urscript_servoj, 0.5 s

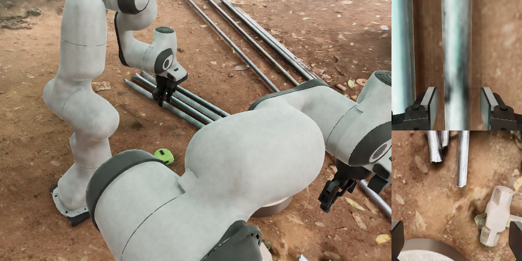R joints 1 -41 -1 -154 0 113 46, 325 -307 310, -2 2 -100, -100 1 2, 85. L joints 10 17 14 -144 -3 161 61, 417 513 45, -1 5 -100, -98 -18 1, 36. Camera -254 -489 986, 47 56 -68, 77 -63 1
servoj([0.0197, -0.7084, -0.0173, -2.6953, 0.0071, 1.9706, 0.7991]) # right
rq_move(0) # right
servoj([0.1799, 0.2948, 0.2416, -2.5164, -0.0607, 2.8057, 1.0684]) # left
rq_move(146) # left

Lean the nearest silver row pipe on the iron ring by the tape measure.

servoj([0.1975, 0.3268, 0.2226, -2.5063, -0.0861, 2.8295, 1.0828]) # left
rq_move(254) # left
